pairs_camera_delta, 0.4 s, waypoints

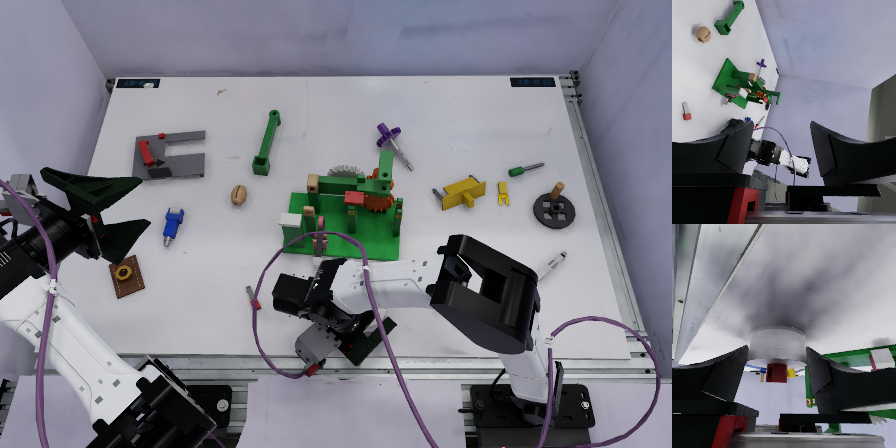R 62 165 978, 21 32 92, -69 -62 37, 83. L -291 -30 742, 46 -61 65, 13 -68 -73, 83. Camera 955, -2 -48 -88

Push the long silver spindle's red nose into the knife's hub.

R: position x=-7 y=-1 z=-8 rotation rx=+0.4 ry=-1.1 rz=+1.1 grip=+1 | L: position x=+0 y=+0 z=+0 grip=+1
